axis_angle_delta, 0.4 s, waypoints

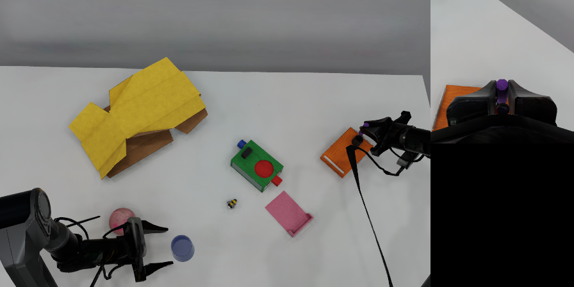R 518 -358 115, 53 53 -66, 74 -67 6, 12. L 207 160 69, 19 -84 -51, 98 21 0, 74. Camera 37 43 1065, 41 0 -91, 2 -100 1

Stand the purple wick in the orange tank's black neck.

right position: 0.0 -0.3 -1.4; rotation: 0.81 0.51 -0.30 3.9; gripper: 0.0
left position: 0.0 0.0 0.0; rotation: -0.74 -0.65 0.15 0.1; gripper: 7.4
